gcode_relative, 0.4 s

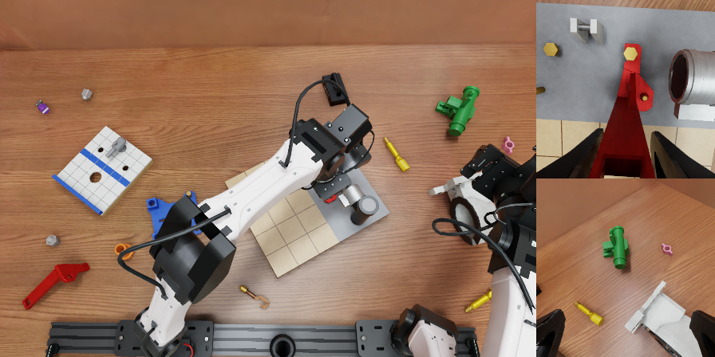R 286 -385 260, 74 -34 -58, -53 -82 -19, 94. L 312 -89 124, 12 -20 -97, -86 -51 0, 35. Camera 25 33 888, 36 0 -93, 0 -100 0

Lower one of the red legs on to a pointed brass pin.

T2 G91 G1 X-3.7 Y-0.1 Z10.4 A-0.2 B-0.3 C0.1 S35.3
